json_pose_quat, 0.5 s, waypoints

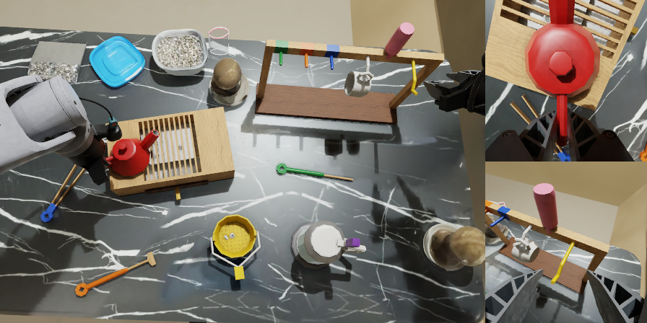R 522 -377 278, 66 27 -70, 38 -93 0, 49. L 379 280 108, -1 0 -100, -85 -53 1, 9. Camera 164 3 854, 30 -3 -95, 3 -100 4
{"right": {"position": [0.522, -0.377, 0.278], "rotation": [0.076, -0.906, -0.176, -0.377], "gripper": 0.049}, "left": {"position": [0.379, 0.280, 0.108], "rotation": [0.003, 0.874, -0.485, -0.002], "gripper": 0.009}}

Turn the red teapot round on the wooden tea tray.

{"right": {"position": [0.522, -0.377, 0.279], "rotation": [0.076, -0.906, -0.176, -0.376], "gripper": 0.050}, "left": {"position": [0.381, 0.281, 0.106], "rotation": [0.003, 0.874, -0.486, -0.001], "gripper": 0.034}}
